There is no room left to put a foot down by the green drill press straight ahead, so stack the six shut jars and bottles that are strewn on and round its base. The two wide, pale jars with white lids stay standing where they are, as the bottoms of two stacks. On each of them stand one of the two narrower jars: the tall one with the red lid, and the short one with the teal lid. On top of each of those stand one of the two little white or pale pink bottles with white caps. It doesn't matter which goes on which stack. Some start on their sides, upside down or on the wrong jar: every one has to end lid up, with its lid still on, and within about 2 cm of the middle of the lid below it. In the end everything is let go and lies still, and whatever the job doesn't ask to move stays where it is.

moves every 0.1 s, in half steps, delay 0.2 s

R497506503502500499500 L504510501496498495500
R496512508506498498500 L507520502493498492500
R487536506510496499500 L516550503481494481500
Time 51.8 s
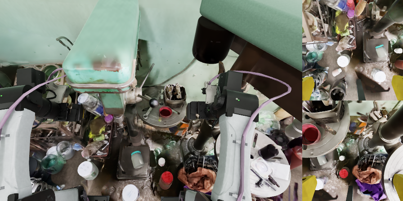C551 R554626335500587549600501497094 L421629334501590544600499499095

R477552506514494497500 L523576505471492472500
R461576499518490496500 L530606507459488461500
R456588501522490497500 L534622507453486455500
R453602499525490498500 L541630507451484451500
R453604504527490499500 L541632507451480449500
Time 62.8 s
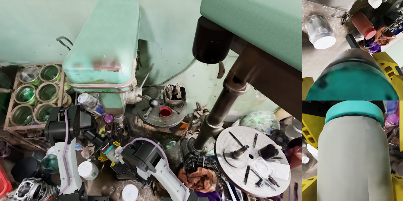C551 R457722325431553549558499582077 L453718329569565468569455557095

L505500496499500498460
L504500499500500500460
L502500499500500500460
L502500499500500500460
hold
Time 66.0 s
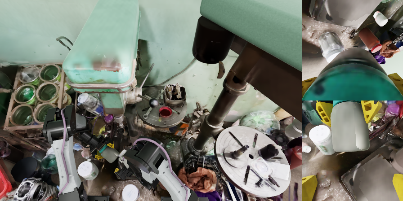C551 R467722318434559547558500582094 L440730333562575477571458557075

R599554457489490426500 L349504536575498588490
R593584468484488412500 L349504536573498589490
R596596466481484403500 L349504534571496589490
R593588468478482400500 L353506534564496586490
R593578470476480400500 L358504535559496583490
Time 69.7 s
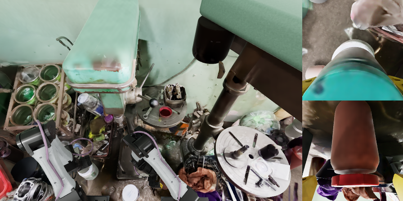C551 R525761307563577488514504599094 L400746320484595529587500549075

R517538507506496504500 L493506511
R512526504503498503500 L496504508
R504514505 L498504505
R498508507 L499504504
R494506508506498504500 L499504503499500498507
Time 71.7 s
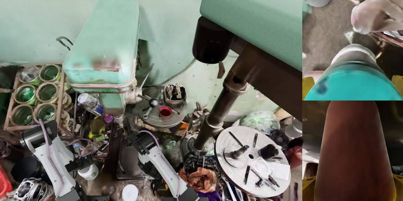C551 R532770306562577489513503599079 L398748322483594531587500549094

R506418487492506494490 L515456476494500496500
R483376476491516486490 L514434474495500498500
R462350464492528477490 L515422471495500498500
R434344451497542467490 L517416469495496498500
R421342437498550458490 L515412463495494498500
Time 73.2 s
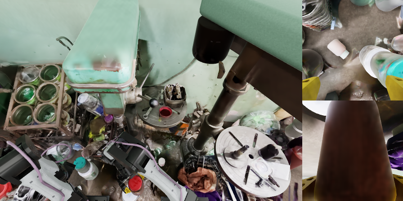C551 R485730289545576452575497566079 L387731300469594515523492597080

R466474480496520508490 L449582463508404510500
R478472484498512505490 L461596467503412509500
R481470488497508503490 L471602478499434509500
R483470489497506503490 L478604484494452506500
R483470489497506503490 L482588491494470506500
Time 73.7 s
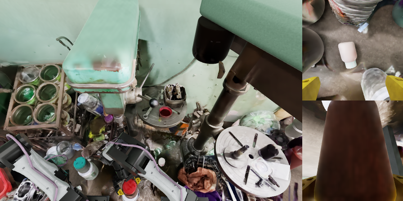C551 R478731286533578447584501554079 L380750292467594497467492594080

R484470491497506503490 L486576490491482503500
R487472492497504503490 L489550493491490503500
R493478492 L492532494492496503500
R500488494 L495512493492498503500
R505496496 L497504492492498503500
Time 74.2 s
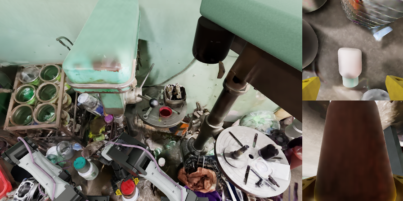C551 R476728286530579446585504553079 L378768291469594489452494588080

L499500492492498503500
L499500492492498503500
L501500491492500503500
L500500489492500501500
L501500491494500500500
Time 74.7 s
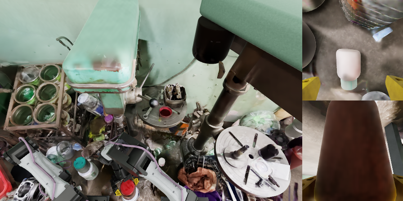C551 R476727285530578445585503552079 L377769291468594489452494587080

L502500493
L502502495
L502502495
L503502497
hold
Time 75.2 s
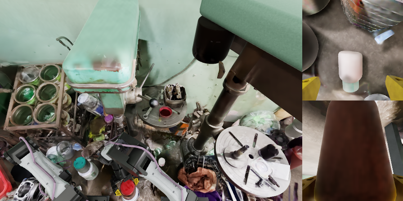C551 R476727285530578445585503552079 L377769290467594486452496587080

hold
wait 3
R498510501 L501510504
R495520504501500502490 L504520505503500501500
R495536504 L505548507
R497552503 L503570509503502501500
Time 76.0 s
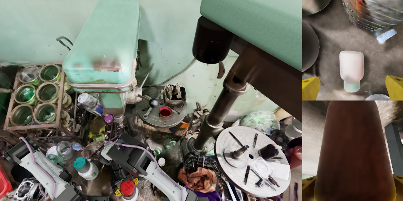C551 R476727285530578445585504552079 L377770290468594486452497587080

R502558499 L498582513
R503556497 L494580513
R501542497 L490564514506500504500
R500532500 L488552513506500504500
R500524500 L488534513506500504500
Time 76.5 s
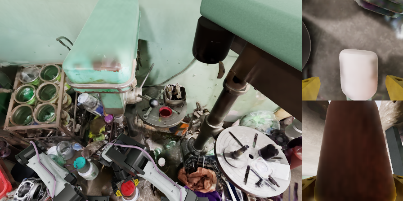C551 R476733285531578445585503552079 L380785289470594484453500588080

R500520500 L488522513506500504500
R504518499 L489510512504500505500
R503518497 L491502512
R503516497499500498507 L491500510
R503516497 L491498510
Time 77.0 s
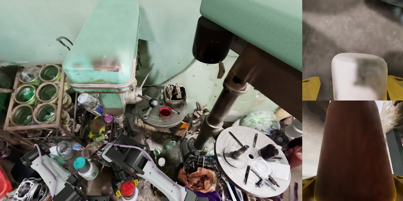C551 R475734285530578445585504552079 L380792289469594485453499588080

R504514499 L493498509
R502508499 L493498509
L492498507
R498500501500500500516 L493500505503498501460
R500500500500500500516 L495500504503498501460
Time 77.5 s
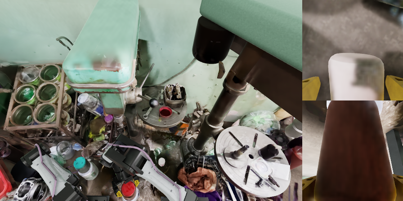C551 R476737285530578445585504552079 L379792290469594486453498588080

R500500500500500500510 L496500501502498499460
L500500500500498500460
L500500500500498500460
L500500500500500500460
R501494504499500498500 L500492500
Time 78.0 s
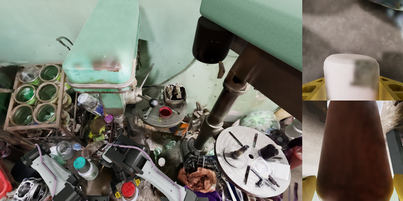C551 R476736285530578445585504552094 L379792291468594486453497588052

R502486506499500496500 L500486500
R499466515498500494500 L502466499
R496452525498498494500 L502444499
R487434543 L496416501502500499490
R483420555 L484398510504498501490
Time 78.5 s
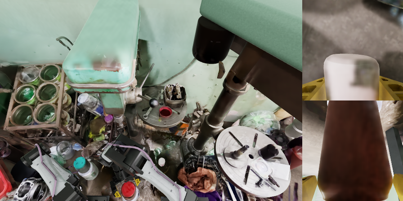C551 R475734285532577444586503552094 L381791289469594485452498588052

R471428567517496500500 L481386511507500502490
R464438574532494501500 L487384505
R464484578560498502500 L502382489501506496490
R461522588583506507500 L514384480495510491490
R475558598596516507489 L522380478486526484490
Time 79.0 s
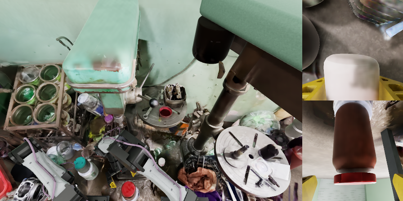C551 R470726295531580448586500551094 L380771289469594486451497587052

R486580605601524509489 L526380476478540480490
R504596619595532511494 L528386477467558473490
R514600631592538515500 L534398476457572466490
R526594635588540520500 L535414479446580462490
R544594637584542524500 L538424481439586460490
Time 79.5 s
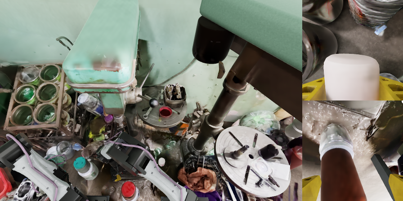C551 R473739306531594485590476538084 L381747287472595484467507594052

R569590624580542523500 L535432486434586457490
R576582613581540525500 L530430489432584458490
R575566599584538524500 L526428495431582460490
R571552594589536524500 L526424495431582460490
R566540585593536523500 L526420495429580459490
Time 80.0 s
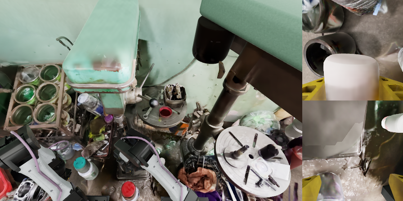C551 R490757321526595515596473504084 L385735290479592467519537591052

R566530581595536522500 L523418494427580460490
R568520567596534520500 L523418498425580461490
R567512557598534519500 L526422495420580460490
R556506544590530515500 L528428496416578459490
R548500534582526512500 L527430497413576458490
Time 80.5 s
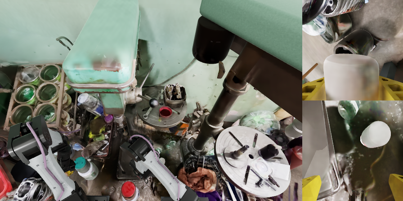C551 R510770325528585546596480478084 L387725298474582449565554554052

R531490527565518509500 L523434507414576460490
R515486524551512508500 L521436512414576460490
R495476529539508508500 L521444518412576461490
R488472532532506508500 L521450522410576461490
R490472527526506508500 L519464525409574464490
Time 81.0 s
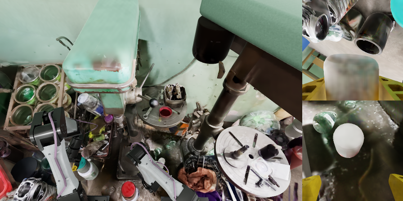C551 R521777323533569564593488464084 L392719306460565436587549495052

R493474522523506505500 L520474527409574464490
R494476519520504504500 L517482524415566470490
R496478518520504504500 L515486520421558475490
R495480517516504503500 L510480509437542482490
R500486511511504502500 L504476501449530486490
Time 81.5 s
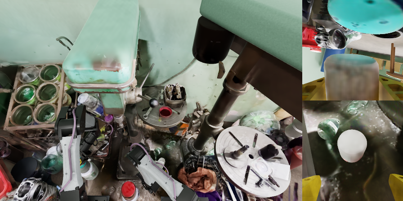C551 R520775325533566568592493463084 L397722316441548435579521443052

R502492506506502500500 L499466492459518491490
R501496502 L497462486466512495490
L499462484471508497490
L500462481471506497490
R501502497 L500462481471506497490
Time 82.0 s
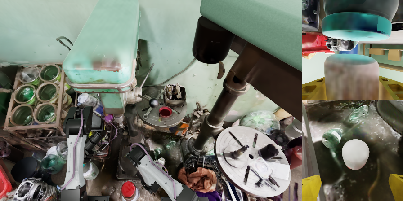C551 R520773328533561572592497460084 L398724320435543438572509431052

R503502497 L500464481471506497490
R503502497 L500466483476506498490
R503502497 L500472487480504498490
R503502497 L500478489485502499490
R501502497 L501484491489500500490
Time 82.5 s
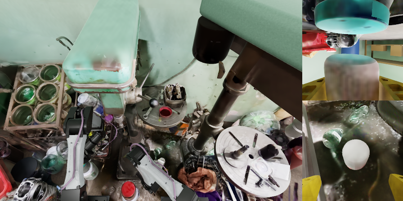C551 R520773328533561572592497461084 L398722319433540437570504429052

L500490494494500500490
L501496496
hold
hold
hold
